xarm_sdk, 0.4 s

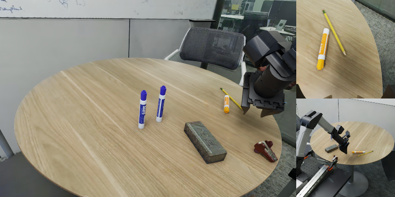R 445 -107 61, 37 -58 -73, -78 -62 9, 44. Camera 268 403 334, 71 -50 -51, -53 -84 8
arm.set_servo_cartesian([444.6, -106.8, 60.9, 172.6, -42.7, -46.7])
arm.set_gripper_position(509)

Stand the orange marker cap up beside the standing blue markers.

arm.set_servo_cartesian([472.2, -128.8, 82.8, 179.5, -41.8, -54.0])
arm.set_gripper_position(508)
